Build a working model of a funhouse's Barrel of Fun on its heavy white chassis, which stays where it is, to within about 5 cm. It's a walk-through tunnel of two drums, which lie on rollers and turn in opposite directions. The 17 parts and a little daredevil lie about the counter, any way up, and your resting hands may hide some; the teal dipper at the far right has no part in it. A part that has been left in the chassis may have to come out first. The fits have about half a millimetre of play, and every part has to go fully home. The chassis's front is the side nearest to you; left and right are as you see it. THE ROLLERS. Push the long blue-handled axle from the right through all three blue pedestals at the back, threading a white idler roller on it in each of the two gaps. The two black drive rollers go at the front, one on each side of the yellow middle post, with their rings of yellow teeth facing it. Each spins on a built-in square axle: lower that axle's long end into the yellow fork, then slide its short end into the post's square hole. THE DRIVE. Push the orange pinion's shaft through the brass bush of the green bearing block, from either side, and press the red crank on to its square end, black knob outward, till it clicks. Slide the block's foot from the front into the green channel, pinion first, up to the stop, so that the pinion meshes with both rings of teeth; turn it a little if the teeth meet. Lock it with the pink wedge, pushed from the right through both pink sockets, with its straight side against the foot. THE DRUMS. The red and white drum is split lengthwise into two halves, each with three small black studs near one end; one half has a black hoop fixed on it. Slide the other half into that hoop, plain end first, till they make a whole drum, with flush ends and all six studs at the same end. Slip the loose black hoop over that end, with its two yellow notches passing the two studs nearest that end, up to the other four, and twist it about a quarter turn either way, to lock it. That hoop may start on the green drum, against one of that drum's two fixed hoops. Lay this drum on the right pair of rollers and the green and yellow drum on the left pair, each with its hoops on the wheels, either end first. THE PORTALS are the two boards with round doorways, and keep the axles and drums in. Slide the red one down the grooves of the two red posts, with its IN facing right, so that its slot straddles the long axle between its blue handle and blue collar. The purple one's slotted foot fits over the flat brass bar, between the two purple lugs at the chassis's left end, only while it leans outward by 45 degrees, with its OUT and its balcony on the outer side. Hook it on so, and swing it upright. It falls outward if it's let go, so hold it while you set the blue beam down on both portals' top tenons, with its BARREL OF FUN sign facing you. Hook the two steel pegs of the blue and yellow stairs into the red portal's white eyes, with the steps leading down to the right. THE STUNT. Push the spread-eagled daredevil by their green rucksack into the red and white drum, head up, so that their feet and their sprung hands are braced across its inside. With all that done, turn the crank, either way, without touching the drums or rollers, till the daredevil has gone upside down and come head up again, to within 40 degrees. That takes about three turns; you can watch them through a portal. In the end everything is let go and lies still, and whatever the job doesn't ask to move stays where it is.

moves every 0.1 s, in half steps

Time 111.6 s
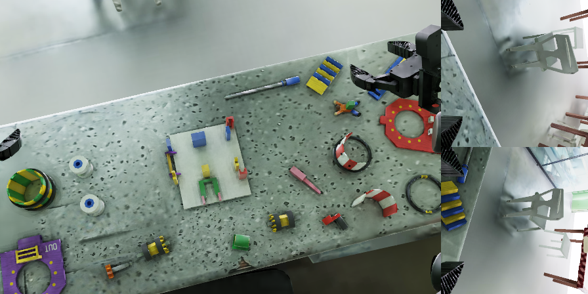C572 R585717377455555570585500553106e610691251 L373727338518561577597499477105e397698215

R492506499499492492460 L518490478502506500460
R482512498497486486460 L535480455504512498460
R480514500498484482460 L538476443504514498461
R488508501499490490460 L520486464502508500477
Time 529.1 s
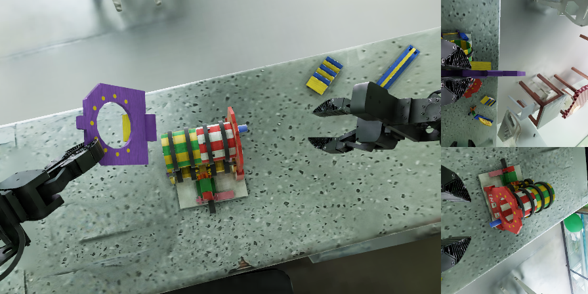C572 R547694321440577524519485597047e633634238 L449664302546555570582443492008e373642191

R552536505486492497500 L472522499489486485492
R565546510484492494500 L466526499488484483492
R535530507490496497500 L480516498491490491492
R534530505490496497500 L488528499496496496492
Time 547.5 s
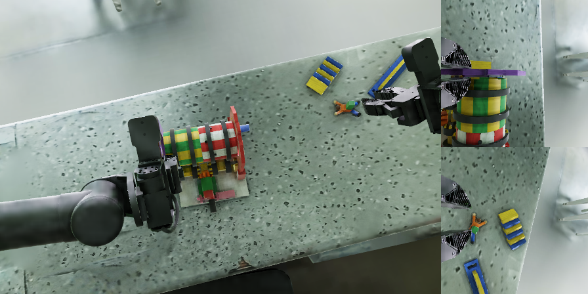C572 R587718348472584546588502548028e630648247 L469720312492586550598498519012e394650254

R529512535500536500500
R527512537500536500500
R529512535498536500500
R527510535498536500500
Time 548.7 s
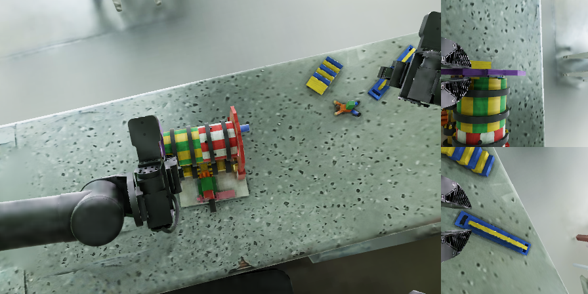C572 R606727369516586548595500468028e618668262 L469720312492586550598498519012e394650254

R523512534500538502500
R521512532500534502500
R519510528500528500500
R516506522500522500500
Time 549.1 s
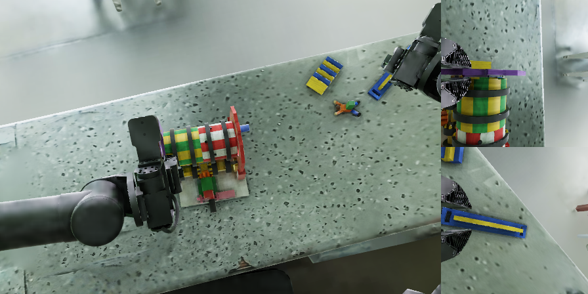C572 R610730375526586543585500447028e611671268 L469720312492586550598498519012e394650254

R507502513500512500500
R507502511500510500500
R509502511500512500500
R509502511500514500500
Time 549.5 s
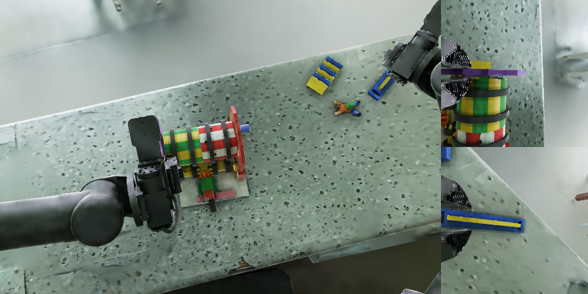C572 R612731377530587540580500440028e608672271 L469720312492586550598498519012e394650254

R509502513500512500500
R509504513500512500500
R511502511500512500500
R505500507500508500500
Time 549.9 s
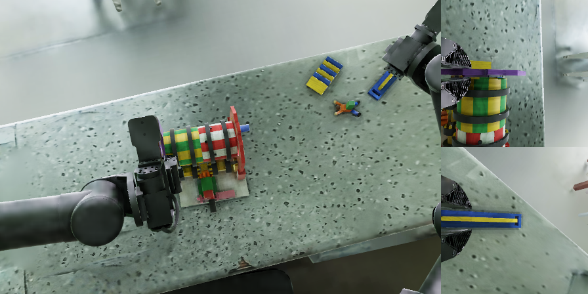C572 R614732379533587537575500434028e605673273 L469720312492586550598498519012e394650254

R502498504
hold
hold
hold
R507506509
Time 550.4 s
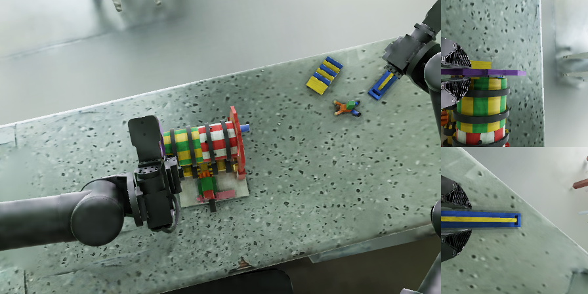C572 R614732379534587537574500433028e604672274 L469720312492586550598498519012e394650254

R513514515502502502500
R515524515
R515530515
R513536515
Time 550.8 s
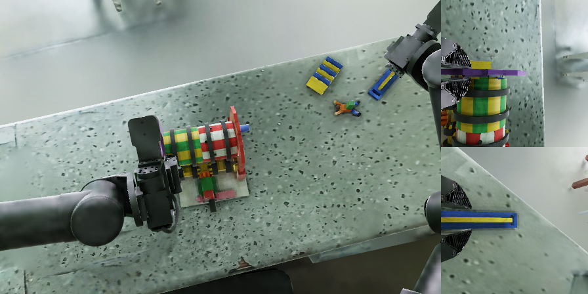C572 R617737383533586538574501433028e601671277 L469720312492586550598498519012e394650254

R513536515
R513532511
R511526509
R507522509
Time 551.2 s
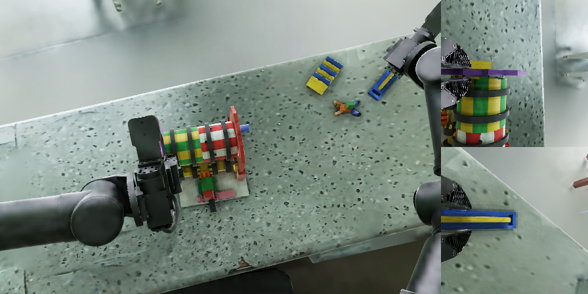C572 R620744385533587538574501432028e597670281 L469720312492586550598498519012e394650254

R504512504
R504508504
R506510505
R504512504
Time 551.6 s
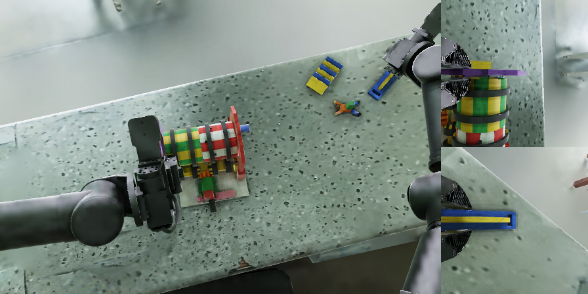C572 R621746386533587538574501432028e594669283 L469720312492586550598498519012e394650254

R504512504
R503512506
R504510504
hold
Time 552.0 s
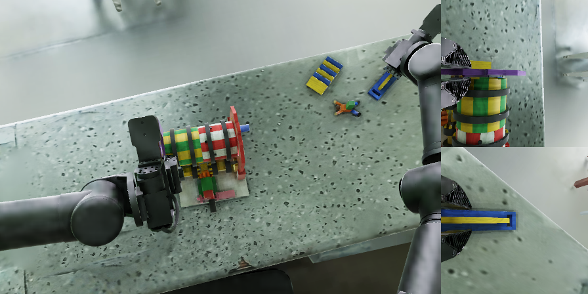C572 R621749387533587537574501432028e590667285 L469720312492586550598498519012e394650254

hold
hold
hold
R500498502500500500472
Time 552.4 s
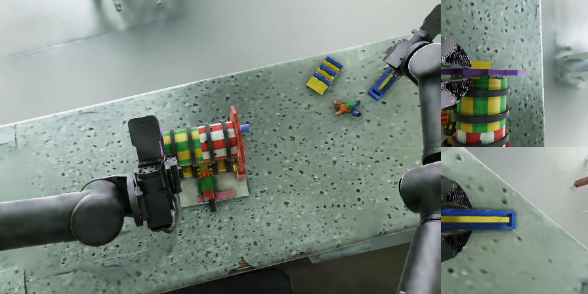C572 R622749387533587537574501432024e590667286 L469720312492586550598498519012e394650254

R500500500500500500472
R498500500500500500482
R498500500500500502493
R502500498500500502493
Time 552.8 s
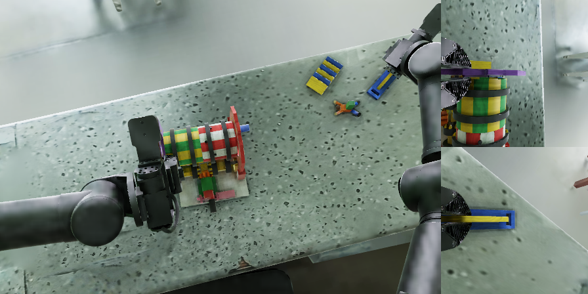C572 R621748388533587538574501433008e590667286 L469720312492586550598498519012e394650254

R502502498500500500493
hold
hold
R502502498
R502502498
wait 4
R502476498
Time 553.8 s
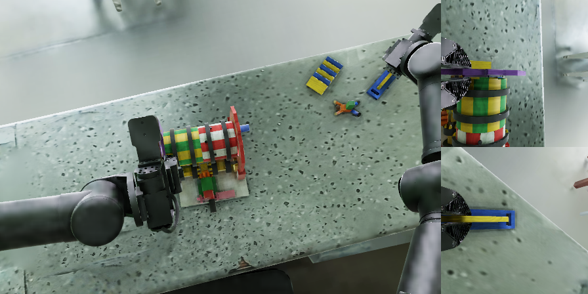C572 R621748387533587537574501433008e590666285 L469720312492586550598498519012e394650254

R502450498
R502434504
R497434506
R498462504
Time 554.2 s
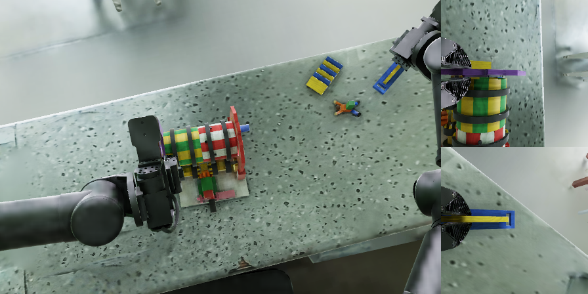C572 R621737387533587537574501432008e595666283 L469720312492586550598498519012e394650254

R500484504
R498494502
R500496502
hold
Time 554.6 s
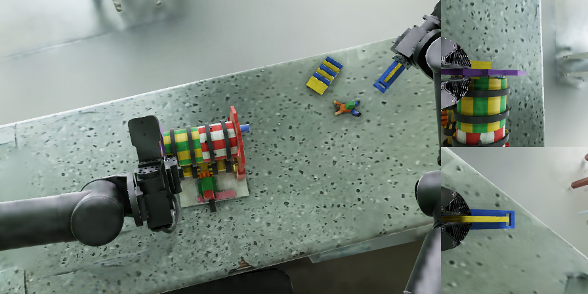C572 R621737387533587537574501432008e596665283 L469720312492586550598498519012e394650254

hold
R498496504
R498496504
R498498502
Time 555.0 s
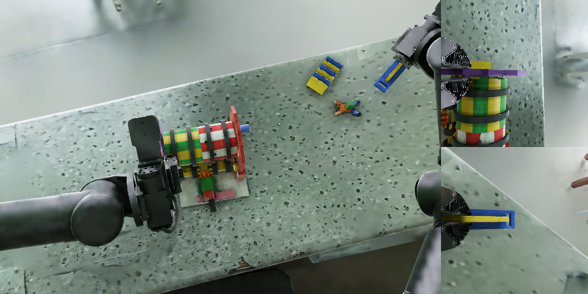C572 R622736387533587537574501432008e597665282 L469720312492586550598498519012e394650254

R496498502
R473458491500486500493
R450418479500472500493
R446396479504466498493
R446400477502466498493
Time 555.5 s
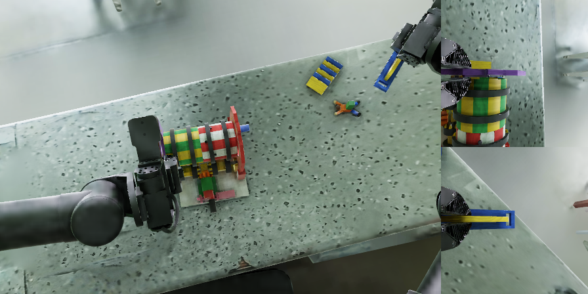C572 R612721383525587542585501448008e605665277 L469720312492586550598498519012e394650254

R444402476502466498493
R446398479504468498493
R444398480504468500493
R442404478502466500493
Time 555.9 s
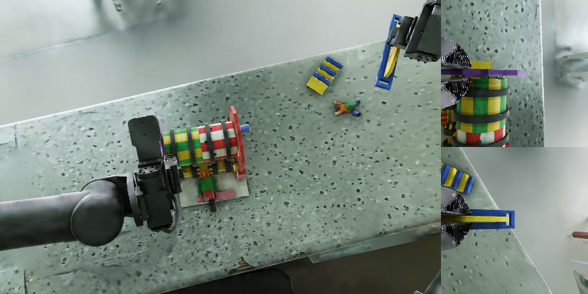C572 R599703377514587547595501470008e609660275 L469720312492586550598498519012e394650254

R440422476502466498493
R436436474504466498493
R434464472502466498493
R438480472502466498493e517474490
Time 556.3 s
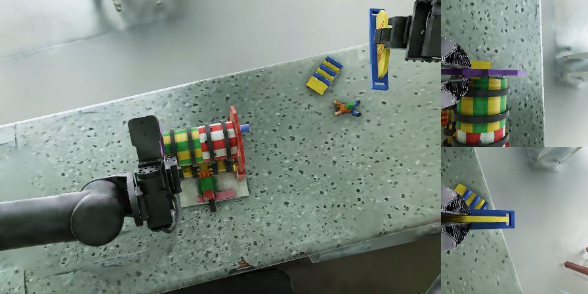C572 R585692371501586550600502495008e610657275 L469720312492586550598498519012e394650254

R454490479502476498493e519474488
R460492478500478496493
R440496472500470500493
R448496477502474500493
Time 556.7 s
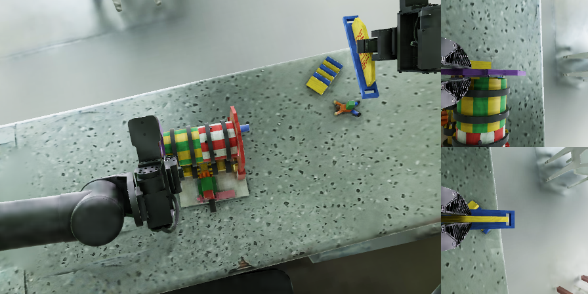C572 R575691366492586550599501514008e612654274 L469720312492586550598498519012e394650254

R448498479502476498493
R438500472500470498493e502486500
R444498476500474500493e504480498
R456496478502476498493
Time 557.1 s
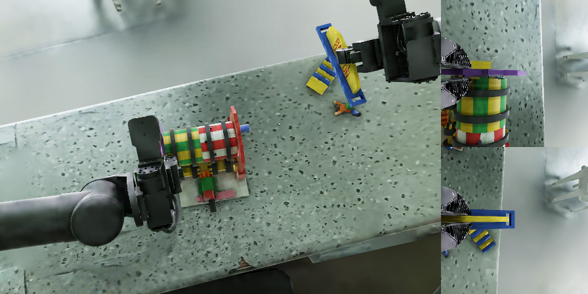C572 R564691361483586548595501532008e612652274 L469720312492586550598498519012e394650254

R444496472502472498493
R448496477500476500493
R444498476500474500493e495486506
R438496474502470500493e497482506
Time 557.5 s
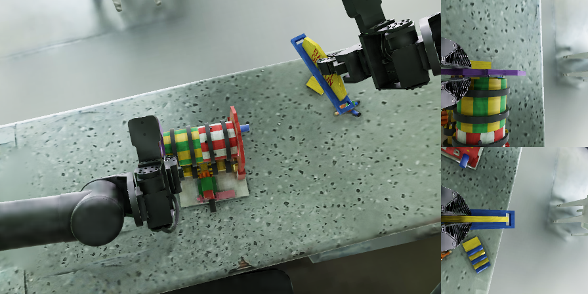C572 R552692356474586544587501550008e611652276 L469720312492586550598498519012e394650254

R452494477502476498493
R450496477502476498493
R436498472502470498493
R444496474502474500493e493488509
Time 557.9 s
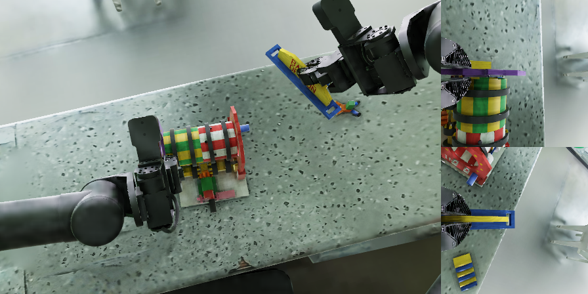C572 R541692350467586539576500565008e608651278 L469720312492586550598498519012e394650254

R446496477500474500493e493484507
R444496474502470498493
R446496475502476500493
R444496472502476500493
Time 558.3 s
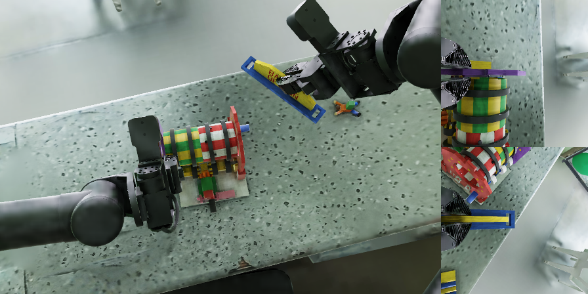C572 R531691346460586533563499578008e606649280 L469720312492586550598498519012e394650254

R438498472500470500493e487482511
R444498474500474498493e491476509
R448498477504474498493
R440500472502468498493
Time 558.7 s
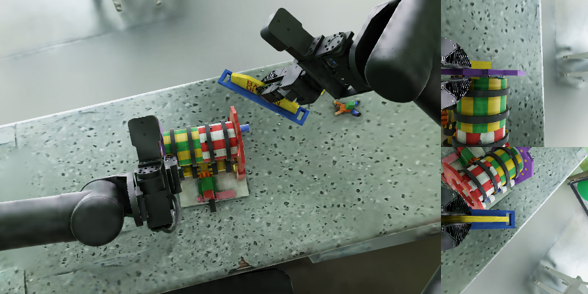C572 R520692340455586524546499589008e604646282 L469720312492586550598498519012e394650254

R448500473500474500493
R448500475502474500493e491470507
R442504472502468498493e487466509
R460504480502476496493
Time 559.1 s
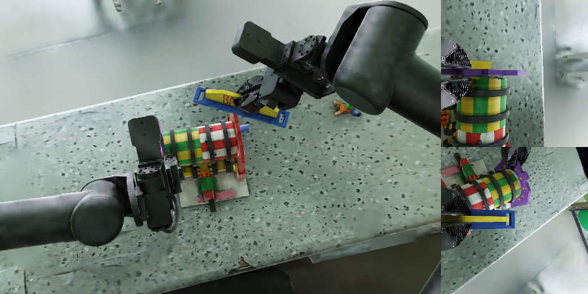C572 R509692335451586515527499596008e601642284 L469720312492586550598498519012e394650254

R456506478502476498493
R442508472502468500493
R456508476500476500493
R462508480500478498493
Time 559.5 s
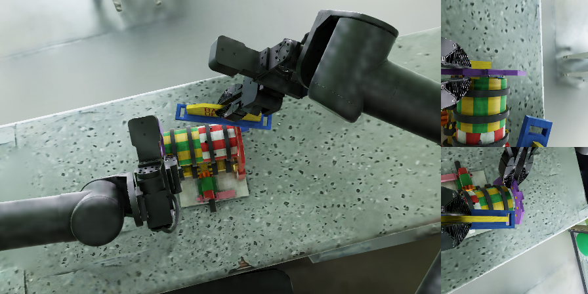C572 R500694330449586506510499600008e597641286 L469720312492586550598498519012e394650254

R458506482502476500493e479484512
R456506478502476500493
R481504492500488498493
R481502492500490498493
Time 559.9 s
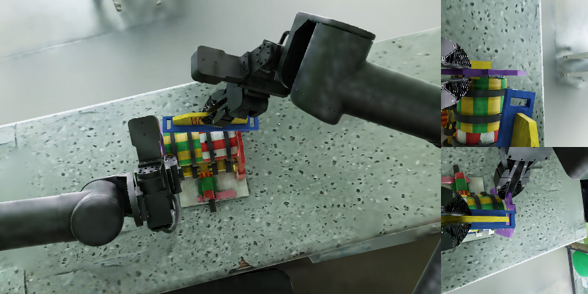C572 R493695327449586500496498600008e593639288 L469720312492586550598498519012e394650254

R479502492502488500493
R477502490502486500493
R483504492500490500493
R482502494500492500493
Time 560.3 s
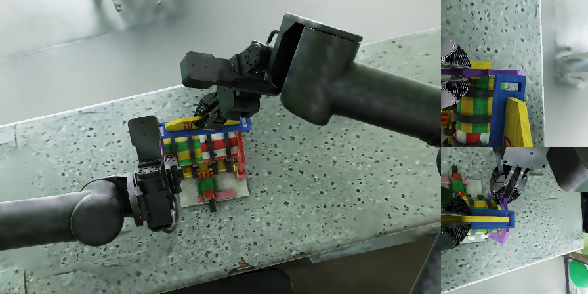C572 R489696325449586496488498599008e591639289 L469720312492586550598498519012e394650254

R484502494500492500493
R485500492500492500493
R486500495502492500493
R490500497
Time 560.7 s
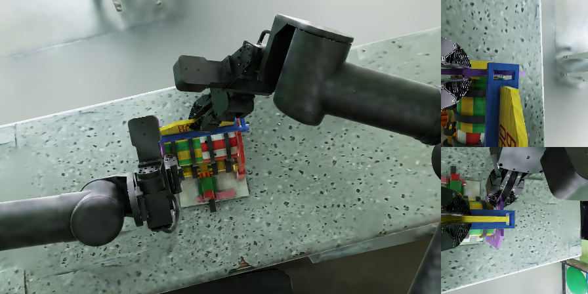C572 R487696324450586493483498599008e589638290 L469720312492586550598498519012e394650254

R494500497
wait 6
R502504500
R504510500
R506516501
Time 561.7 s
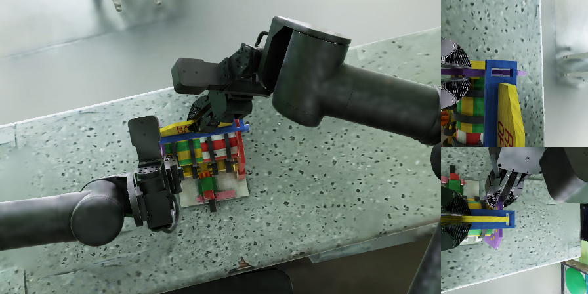C572 R486697324450586494482497598008e589639290 L469720312492586550598498519012e394650254

R506514501
R504508500
hold
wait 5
L502500500500500502500
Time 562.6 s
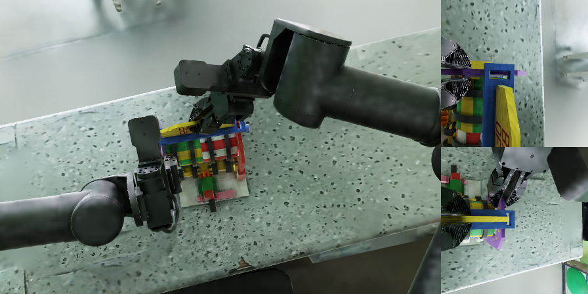C572 R487698324450586493483497598008e589639290 L469720312492586550598498519012e394650254

L506500503499500506500
L504500502
Le503484506
L496502500e500484502
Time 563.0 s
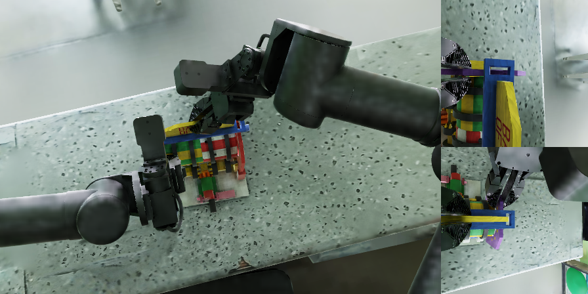C572 R487698324450586493483497598008e589639290 L470720312490586550598501520012e396649256

hold
hold
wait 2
R500506500
R500512500502500500493
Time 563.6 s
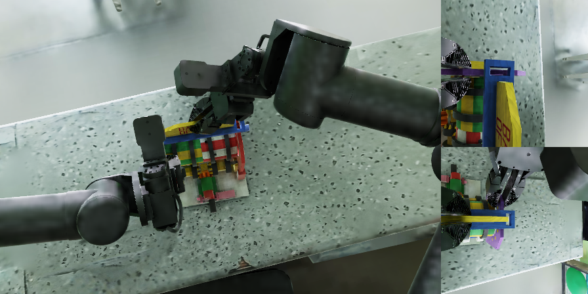C572 R487699324450586494483497598008e590640290 L470720312489586550598501519012e396648256

R500510498
R500506498
R500504500
R500506500
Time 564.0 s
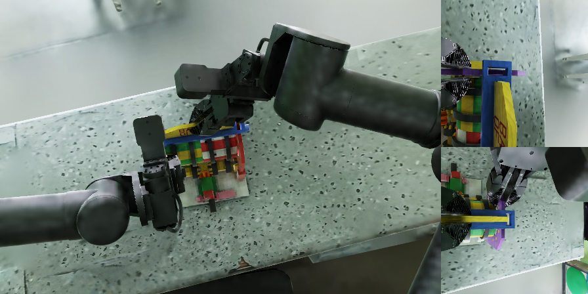C572 R487700324450586494483496598008e590641290 L470720312489586550598501519012e396648256

R500506500
R500506500
R500506500
R500506500
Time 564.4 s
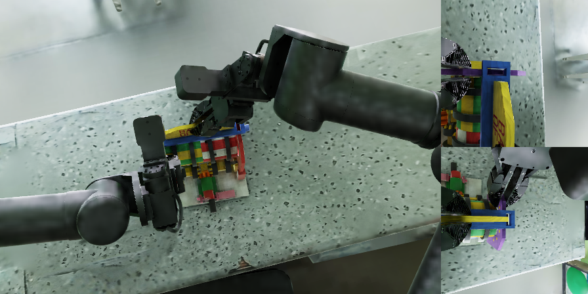C572 R487702324450586494483496598008e590641290 L470720312489586550598501519012e396648256

R500506500
R500508500
R500510500
R500512500
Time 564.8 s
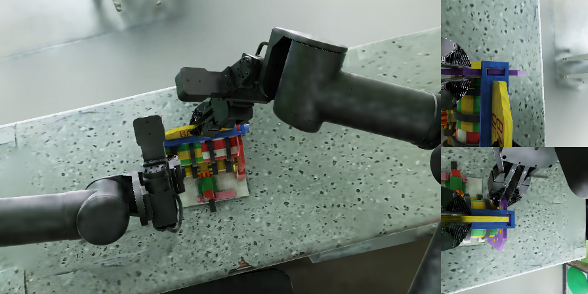C572 R487703324450586494483496598008e590642290 L470720312489586550598501519012e396648256

R500512498
R500512498
R500510498
R500506498
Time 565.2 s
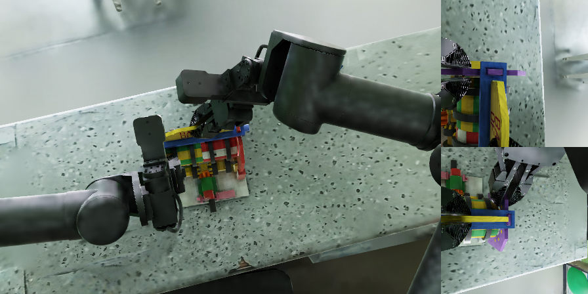C572 R487705324449586494483496598008e590643290 L470720312489586550598501519012e396648256

R500504498
R500500500
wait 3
R500500500500500500520
R500500500500500500520
R500500500500500500517
R500500500500500500507
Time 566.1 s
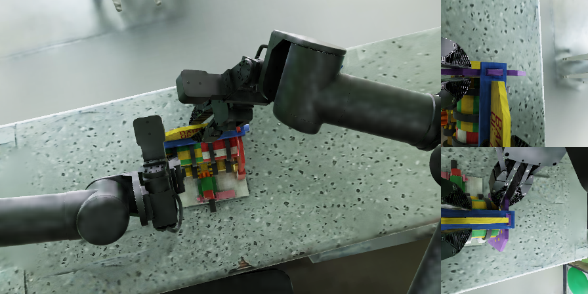C572 R487705324450586494483496598026e590643290 L470720312489586550598501519012e396648256

hold
hold
hold
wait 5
L500500500500500500516
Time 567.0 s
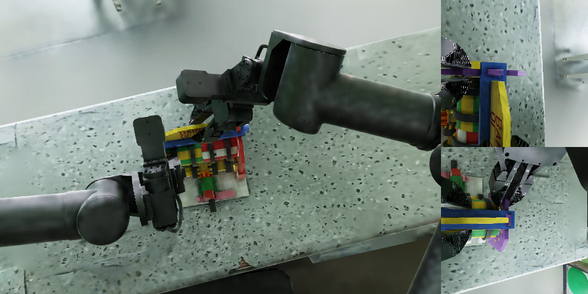C572 R487705324450586494483496598027e590643290 L470720312489586550598501519014e396648256

L500500500500500500516
L500500500500500500512
hold
hold
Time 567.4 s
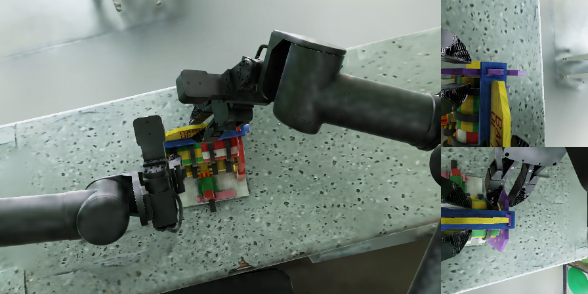C572 R487705324450586494483496598027e590642289 L470720312489586550598501519027e395648256

hold
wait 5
R522462502500500500540 L502468482
R544424504500500500540 L504434462
R539412514514500501532 L485440472502516498500
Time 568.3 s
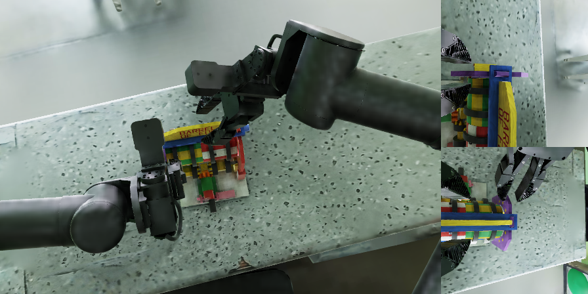C572 R492697324450586495482496598059e594639288 L470713307491586549599501517027e393645253

R523426512522500500514 L465466485504530498500e444448434
R532454519522496496505 L444484493504532498500e440454418
R551472537525494494500 L440490492502534500500
R538490526515498495500 L458494498502516502500
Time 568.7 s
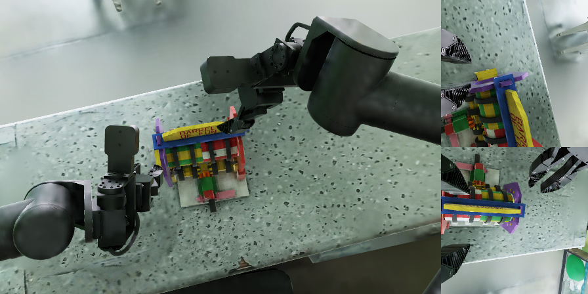C572 R500688329452587507480481596067e600634284 L461710305504586552600499494027e382638239

R536498524509498495500 L468494503502512500500
R549500535511496495500 L466498497502520500500
R562500544513498493500 L454496500502520500500
R562500544511496491500 L458496498502522500500
